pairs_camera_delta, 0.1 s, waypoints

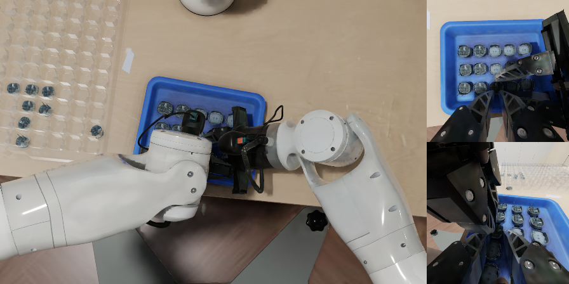R -30 24 862, -81 11 58, 0 -98 18, 26. L -41 31 843, 4 -3 100, 98 21 -3, 8. Camera 869, 2 -18 -98

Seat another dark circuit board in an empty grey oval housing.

R: position x=-1 y=+0 z=+0 rotation rx=+0.2 ry=+0.3 rz=+0.0 grip=-5 | L: position x=+1 y=+0 z=+0 rotation rx=+0.0 ry=+0.2 rz=+0.2 grip=+6
